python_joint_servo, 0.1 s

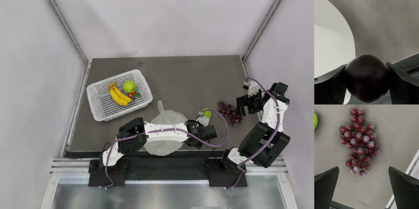R joints -35 78 60 -49 -32 -52, 274 -419 132, 56 24 -79, 39 -92 -1, 86. L joints -79 123 97 -46 -23 -46, 129 -137 52, 42 -19 -89, -49 -87 -4, 61. Camera -163 18 963, 49 3 -87, 0 -100 -3
right.servo_j([-0.619, 1.370, 1.040, -0.850, -0.559, -0.915])
right.gripper.move(0.086)
left.servo_j([-1.386, 2.153, 1.691, -0.812, -0.394, -0.798])
left.gripper.move(0.061)

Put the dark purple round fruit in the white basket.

left.servo_j([-1.359, 2.110, 1.957, -1.207, -0.400, -0.892])
left.gripper.move(0.020)
